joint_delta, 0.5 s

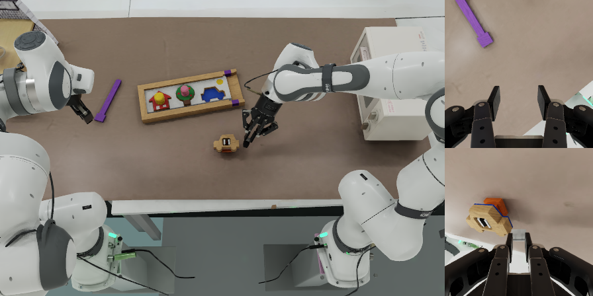R joints 118 -34 -90 -139 3 127 38, 311 -108 75, -47 43 -77, -23 -90 -36, 19. L joints 7 -44 -13 -151 -11 109 54, 330 410 208, 1 0 -100, -73 -69 0, 49. Camera -241 -13 1200, 42 0 -91, -1 -100 0

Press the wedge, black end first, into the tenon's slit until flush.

R445417558436417608322481
